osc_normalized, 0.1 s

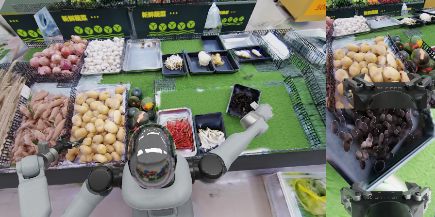R 498 -833 0, 37 -37 -85, 40 -76 51, 102. L 297 474 285, 76 -29 -58, -35 -94 1, 102. Camera -145 -23 1237, 53 -3 -85, -7 -100 -1

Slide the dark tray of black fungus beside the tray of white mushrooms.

[-0.074, 0.003, -0.023, 0.044, 0.029, -0.014, -1.00, 0.000, 0.000, 0.000, 0.000, 0.000, 0.000, -1.00]
